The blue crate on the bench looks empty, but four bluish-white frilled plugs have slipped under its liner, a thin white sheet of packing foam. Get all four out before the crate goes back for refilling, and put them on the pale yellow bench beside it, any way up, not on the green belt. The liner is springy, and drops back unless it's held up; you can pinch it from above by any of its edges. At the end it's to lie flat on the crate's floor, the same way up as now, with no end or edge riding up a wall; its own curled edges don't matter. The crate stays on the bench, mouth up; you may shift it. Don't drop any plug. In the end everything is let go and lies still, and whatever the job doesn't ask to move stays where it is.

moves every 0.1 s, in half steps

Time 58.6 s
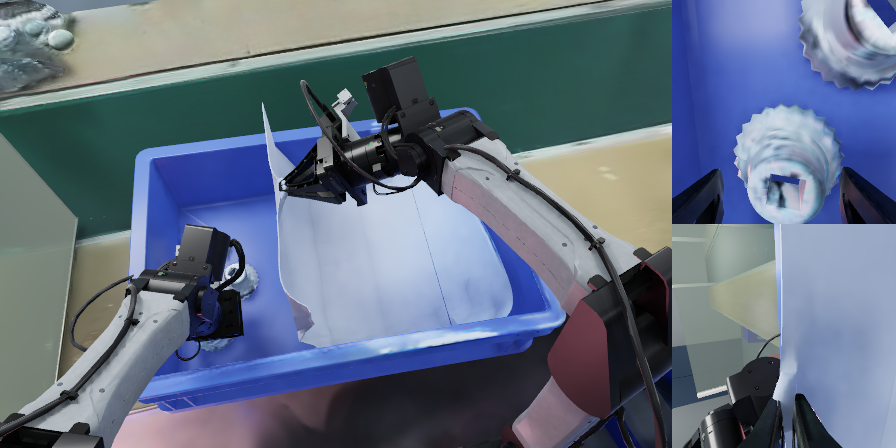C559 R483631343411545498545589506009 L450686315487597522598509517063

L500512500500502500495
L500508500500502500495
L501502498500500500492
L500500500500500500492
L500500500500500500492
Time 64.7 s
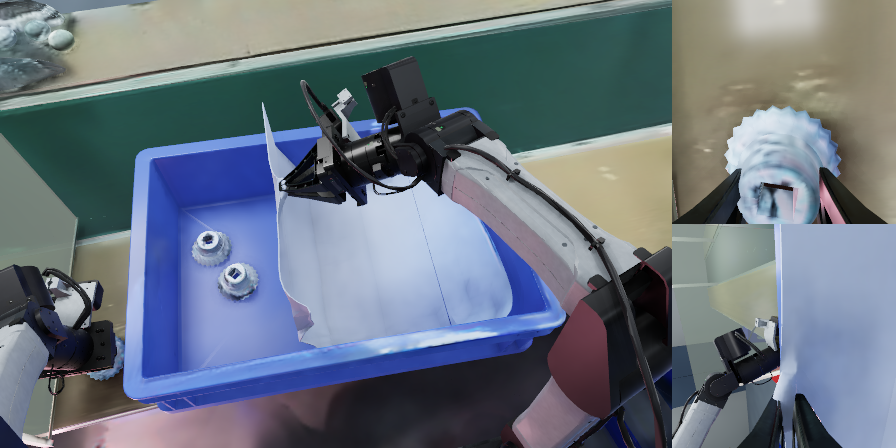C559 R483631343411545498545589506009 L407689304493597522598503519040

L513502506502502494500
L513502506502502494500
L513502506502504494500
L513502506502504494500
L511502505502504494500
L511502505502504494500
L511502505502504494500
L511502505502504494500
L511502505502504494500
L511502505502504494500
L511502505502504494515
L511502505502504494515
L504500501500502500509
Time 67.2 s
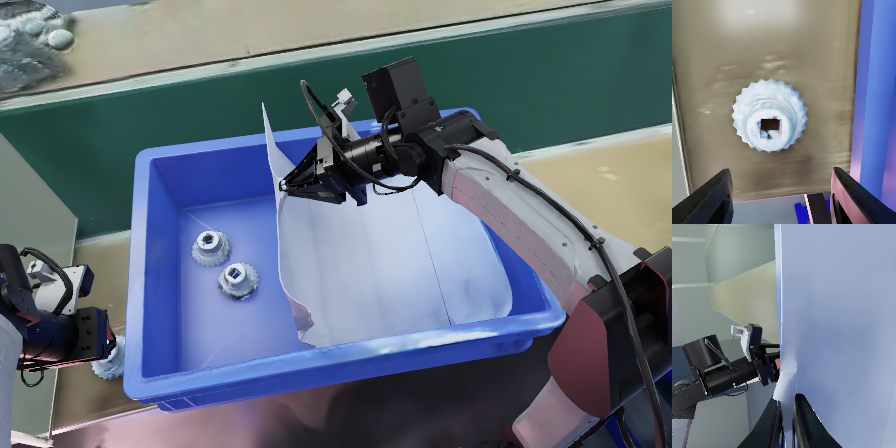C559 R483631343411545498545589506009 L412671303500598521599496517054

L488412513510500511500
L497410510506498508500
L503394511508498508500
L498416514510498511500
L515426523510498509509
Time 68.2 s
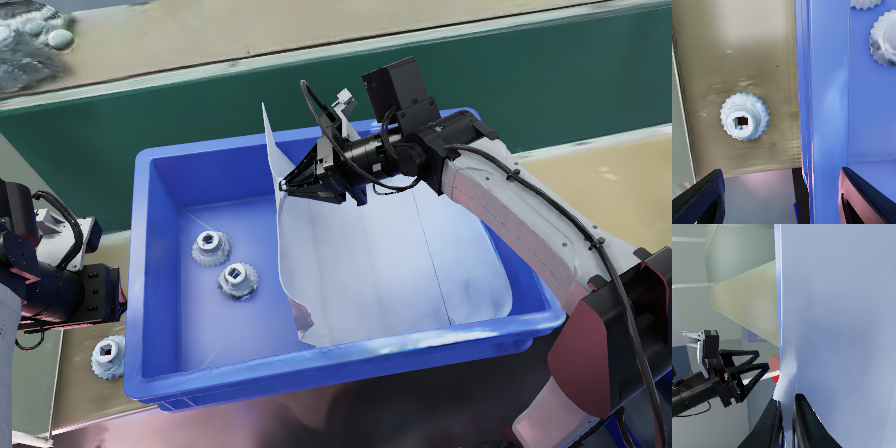C559 R483631343411545498545589506009 L424650309499597523599498513062

L554480546501490504500
L552486545501488504500
L552488547501488504500
L551486549501488504500
L553486549503488505500
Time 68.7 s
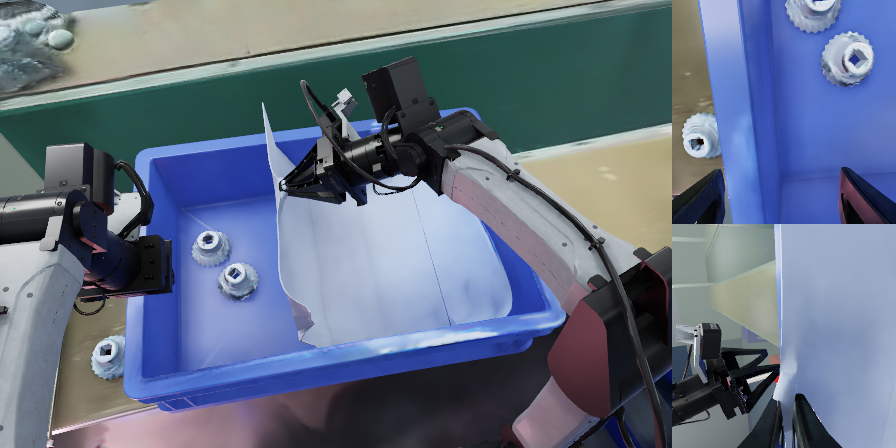C559 R483631343411545498545589506009 L438650319499597522599498512062

L553490549503488505500
L553490549503488505500
L551500551503488503500
L549508550503488503500
L543522549503488505500
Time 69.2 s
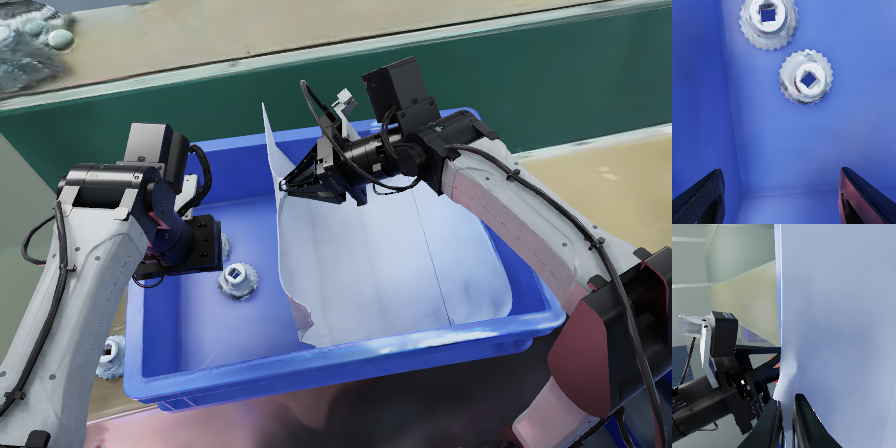C559 R483631343411545498545589506009 L452653327499598521599499513062

L538530552505490503500
L527544547505490503500
L519556538505490505500
L507568520500492506500
L498572508497492505500
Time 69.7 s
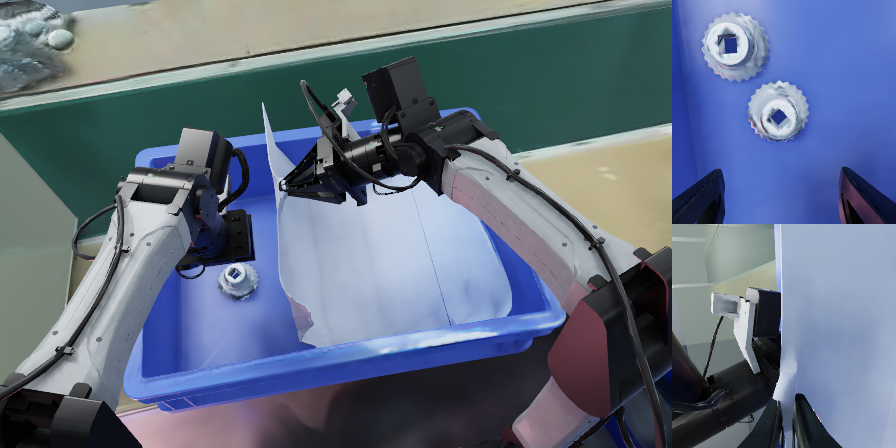C559 R483631343411545498545589506009 L459663335498597525599498515062

L493560504497494505500
L491538504497494505500
L491532504497496505500
L492532506498496506500
L491534504498496506500
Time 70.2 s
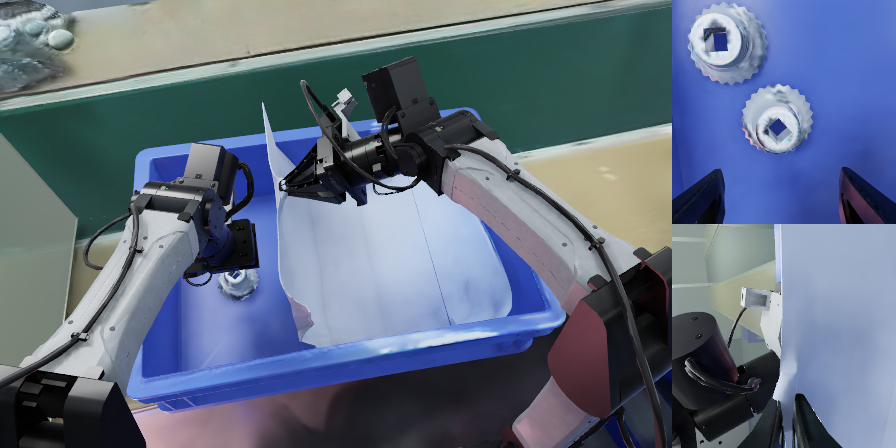C559 R483631343411545498545589506009 L459670335498597524599498515062

L491532502497496505500
L491528502497496505500
L491528504498496506500
L491528504498496506500
L491526502497496505500
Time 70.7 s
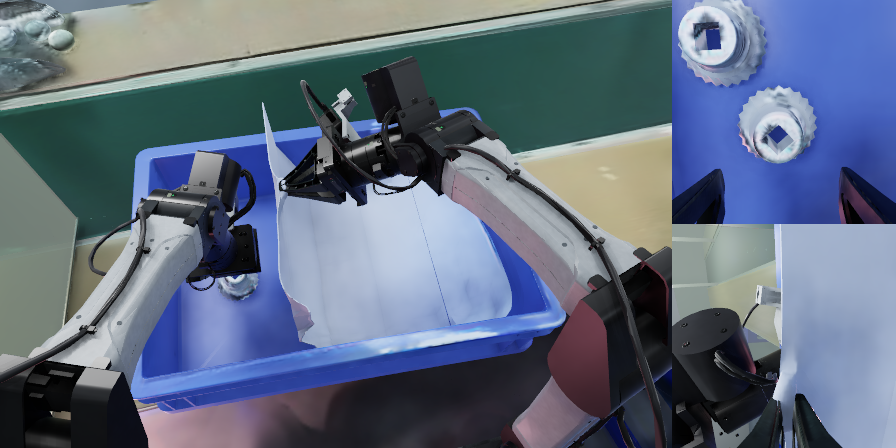C559 R483631343411545498545589506009 L459674335498597524599498516062

L491520502497496505500
L491516502499496504500
L491512502499496504500
L491510502499496504500
L491508502499496504500
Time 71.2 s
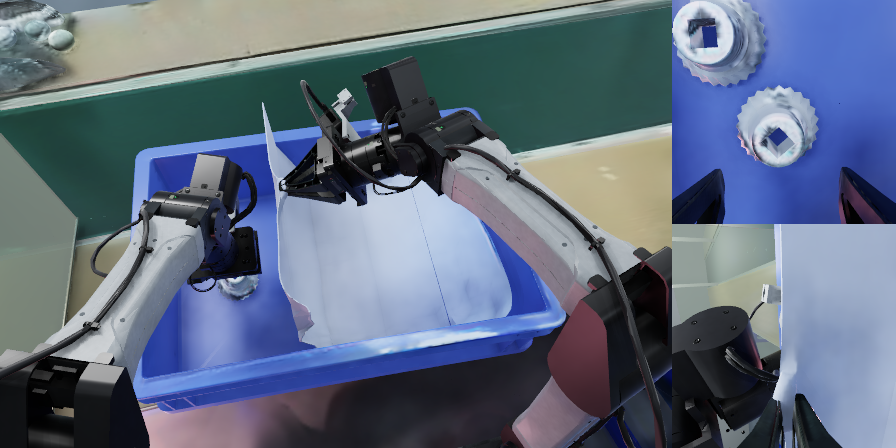C559 R483631343411545498545589506009 L459675335498597524599499516062

L491508502499496504500
L491508502
L494506500
L496502501
hold
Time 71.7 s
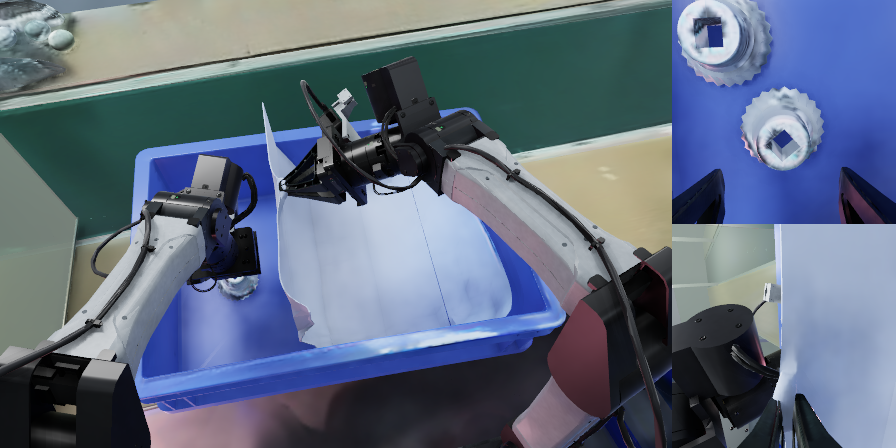C559 R483631343411545498545589506009 L458676335496597523599500517062

hold
hold
hold
L501518504
L500534506
L499544502
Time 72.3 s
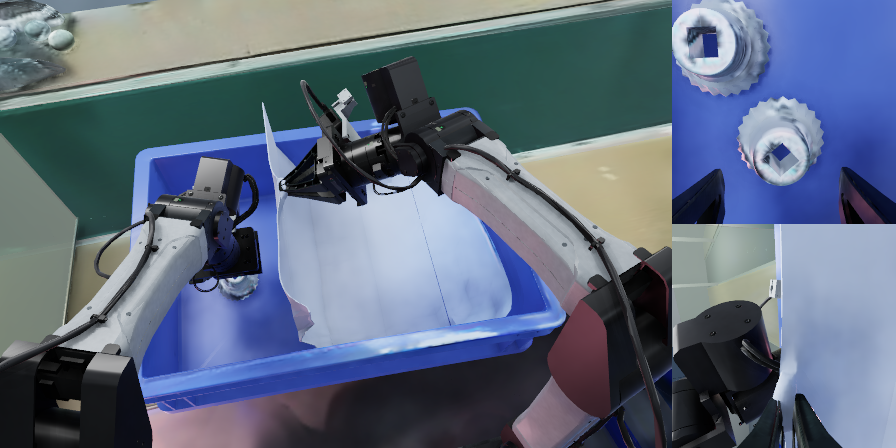C559 R483631343411545498545589506009 L458679337496597524599500517062

L499530496
L499522498
L499518502
L499522502
L500522500
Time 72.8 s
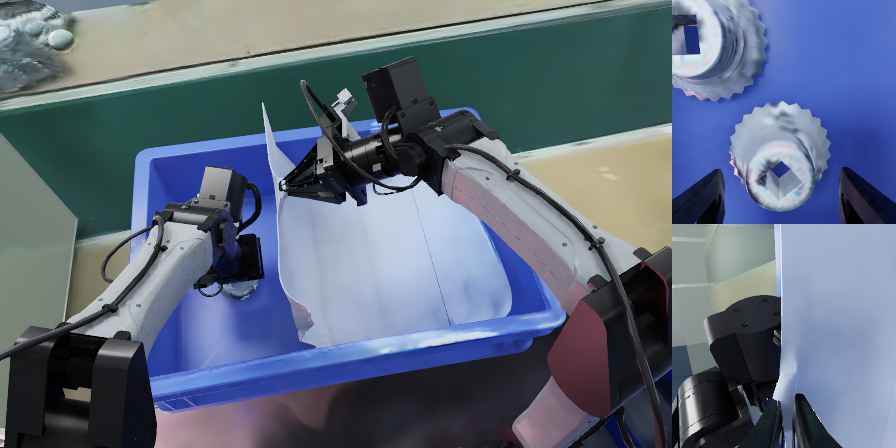C559 R483631343411545498545589506009 L458684337496597524599500517062

L498520499
L498518499
L498518499
L499514498498500501495
L499510498498500501495
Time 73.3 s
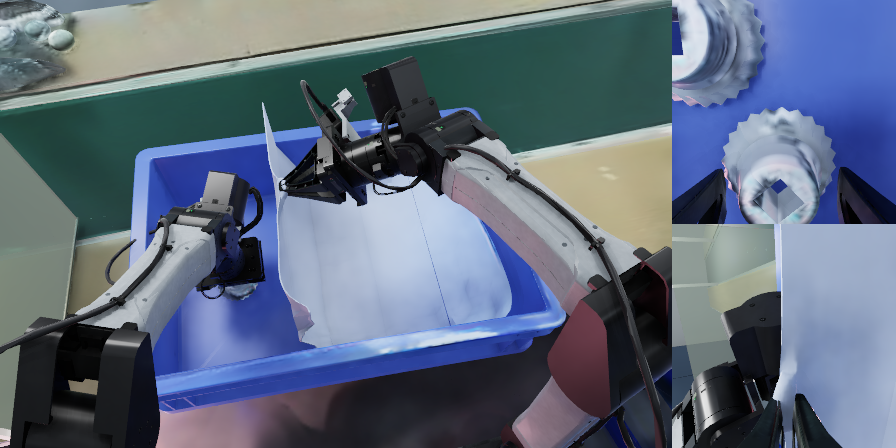C559 R483631343411545498545589506009 L458687338496597523599500517060

L499504498500500500492
L499502498500500500492
L499502498500500500492
L501500498500502500492
L501500498500500500492
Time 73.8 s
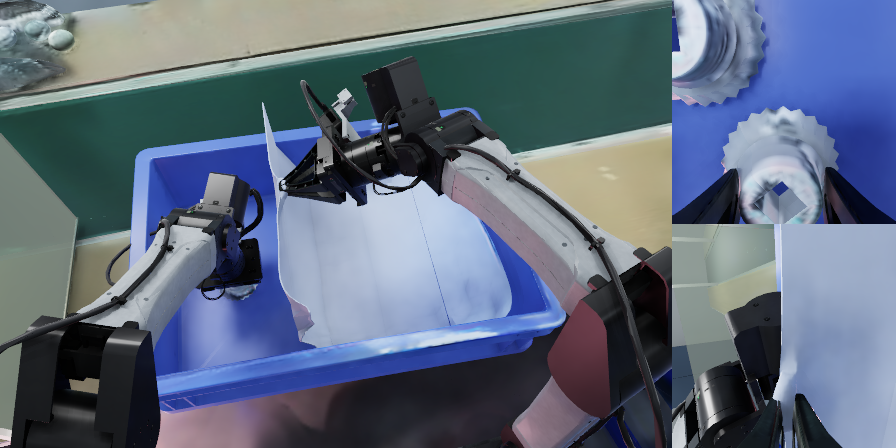C559 R483631343411545498545589506009 L458688337495597523599501517045

L500498500500500500492
L500498500500500500492
L500498500500500500492
L500498500500502500495
L501466498500500500495
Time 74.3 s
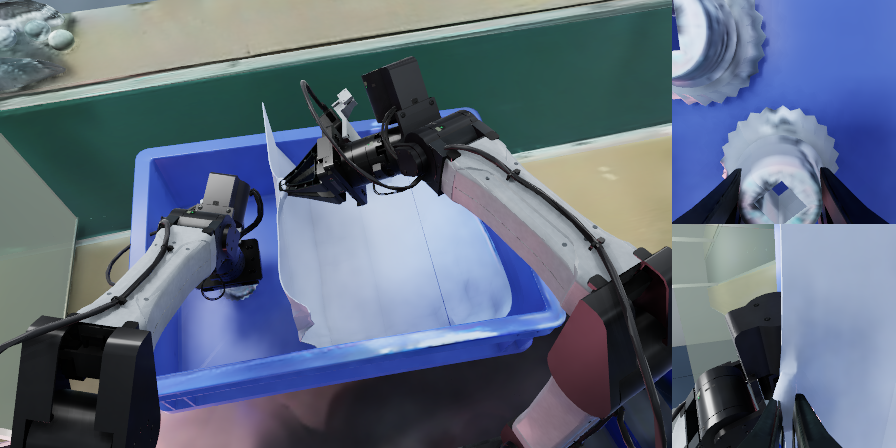C559 R483631343411545498545589506009 L458688337495597523599501517041

L502432494500500500506
L503386497
L506346510513500497500
L500320516521500497500
L493316512522500496500
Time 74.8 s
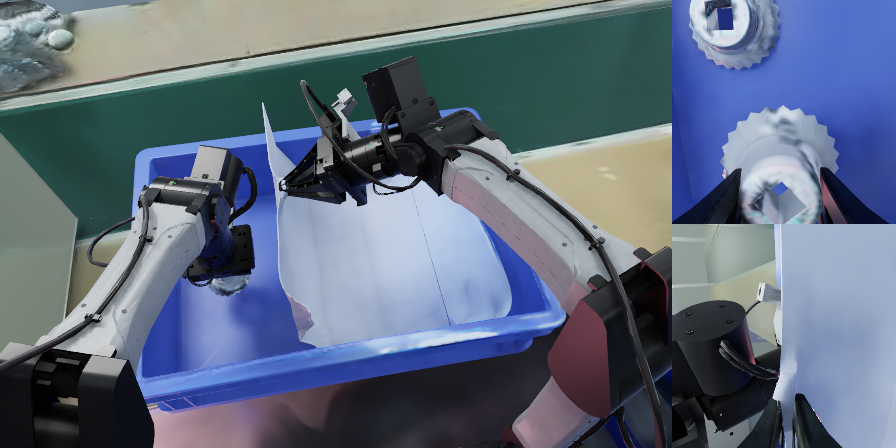C559 R483631343411545498545589506009 L457673333494599516599503517041

L471338500518500496500
L452358495517500498500
L434390491515502498500
L432410490513504497500
L433430486511508497500
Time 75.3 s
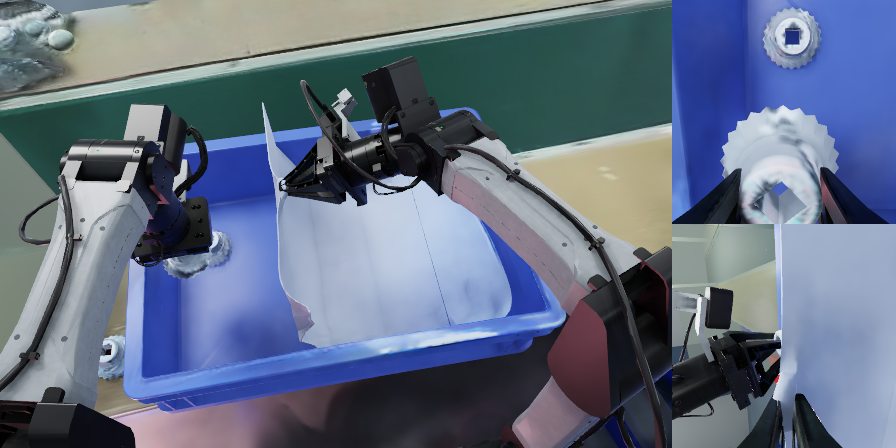C559 R483631343411545498545589506009 L445651331493598519598503521041

L434442484511508497500
L432450482512510495500
L432454482512510495500
L433460480511510497500
L435466480511512497500
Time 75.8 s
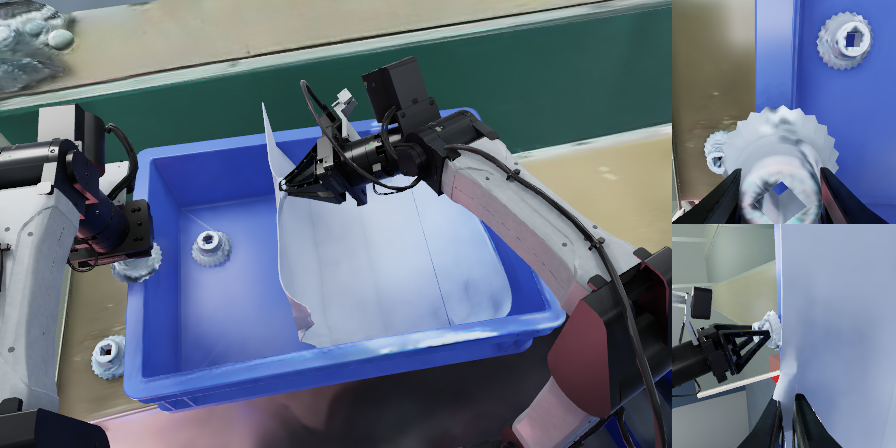C559 R483631343411545498545589506009 L428648328493598519598503522041

L435476479509512496500
L435486479509512496500
L441502482507512496500
L444512485507512496500
L453528489507510498500
